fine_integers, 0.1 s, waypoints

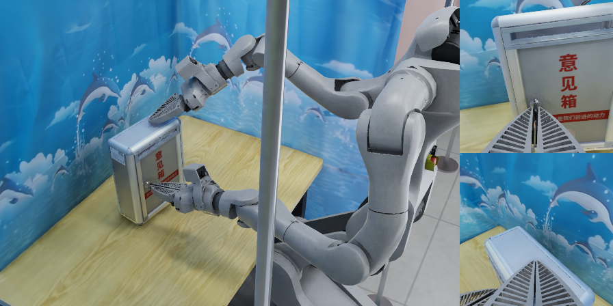R 690 115 302, 60 58 -55, 70 -71 1, 0. L 624 209 144, 95 -7 -29, -10 -99 -11, 4. Camera -222 1163 1206, 42 -68 -60, -85 -53 0
68958,11479,30175,-23085,-9533,-12418,0,62408,20918,14408,-24930,2294,-18591,401

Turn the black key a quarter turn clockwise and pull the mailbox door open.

68446,11538,29177,-23312,-9390,-12027,0,61295,20813,14408,-24366,1123,-18059,0
